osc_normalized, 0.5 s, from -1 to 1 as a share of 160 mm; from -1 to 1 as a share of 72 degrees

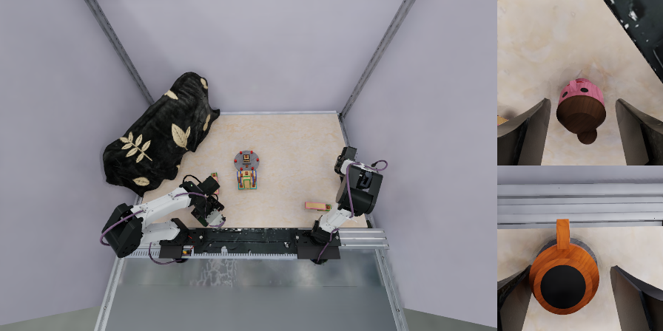R 256 -514 34, -4 -70 -71, -100 2 4, 78. L 114 193 38, -16 -20 -97, -75 66 -2, 65. Camera -150 -21 979, 48 2 -88, 1 -100 -2

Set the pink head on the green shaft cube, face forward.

[0.000, -0.001, 0.002, 0.000, 0.000, 0.000, -0.80, -0.001, 0.000, -0.001, -0.001, 0.000, 0.000, -0.49]
